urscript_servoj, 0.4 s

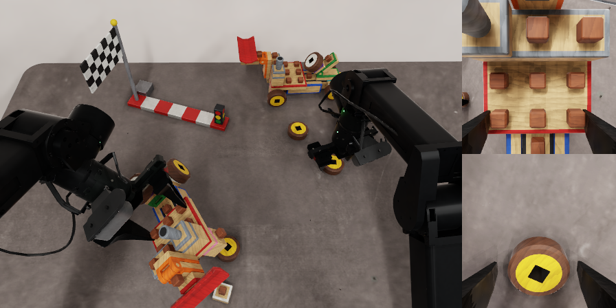R joints 4 138 121 -71 -1 164, 479 -271 24, 1 1 -100, -34 94 1, 68. L joints -19 96 82 -69 42 138, 274 94 177, -14 -67 -73, -42 71 -57, 77. Camera 19 -5 714, 58 -3 -81, -4 -100 0
servoj([0.0750, 2.4163, 2.1205, -1.2404, -0.0133, 2.8651]) # right
rq_move(57) # right
servoj([-0.3236, 1.6733, 1.4305, -1.1979, 0.7384, 2.4074]) # left
rq_move(30) # left

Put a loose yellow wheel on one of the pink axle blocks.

servoj([0.0745, 2.4273, 2.1169, -1.2330, -0.0143, 2.8564]) # right
rq_move(81) # right
rq_move(69) # left
